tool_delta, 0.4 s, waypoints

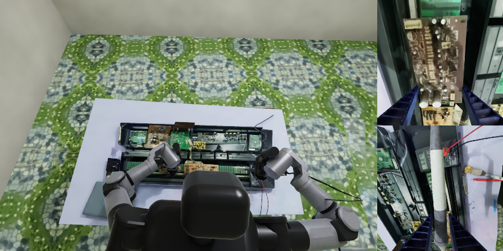R 332 1062 284, -2 99 16, -21 15 -97, 26. L -84 1244 354, 2 100 7, 5 -7 100, 69. Camera 1318, 0 89 46, 100 0 0

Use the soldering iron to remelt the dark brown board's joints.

R500500500500500500474 L501500506500500500514
